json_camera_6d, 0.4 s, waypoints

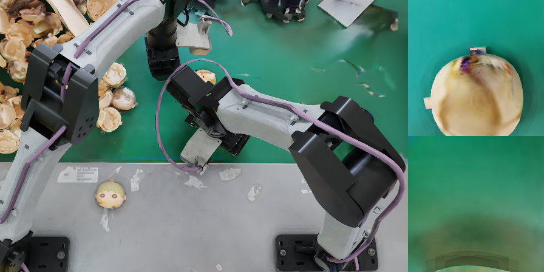R 33 -14 903, 7 11 99, -83 -54 12, 75. L -89 -170 910, -7 28 96, 18 95 -27, 69. Camera 849, 6 -28 -96
{"right": {"position": [0.033, -0.014, 0.903], "rotation": [-0.548, 0.835, -0.059, -0.834, -0.539, 0.117], "gripper": 0.075}, "left": {"position": [-0.089, -0.170, 0.910], "rotation": [0.982, -0.150, 0.113, 0.176, 0.947, -0.270], "gripper": 0.069}}

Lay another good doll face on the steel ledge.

{"right": {"position": [0.034, -0.015, 0.900], "rotation": [-0.547, 0.836, -0.053, -0.834, -0.538, 0.119], "gripper": 0.040}, "left": {"position": [-0.089, -0.171, 0.903], "rotation": [0.982, -0.149, 0.119, 0.175, 0.949, -0.263], "gripper": 0.070}}
